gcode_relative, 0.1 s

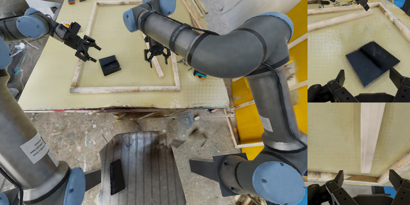R 588 -115 30, -64 -14 -75, 21 -98 -1, 88. L 679 231 35, -19 -75 -63, -98 21 5, 88. Camera 116 -9 648, 37 -8 -93, -9 -99 5

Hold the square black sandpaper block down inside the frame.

T1 G91 G1 X0.0 Y0.1 Z-0.3 A0.0 B0.0 C0.0 S84.3
T2 G91 G1 X0.0 Y0.0 Z0.0 A0.0 B0.0 C0.0 S83.6
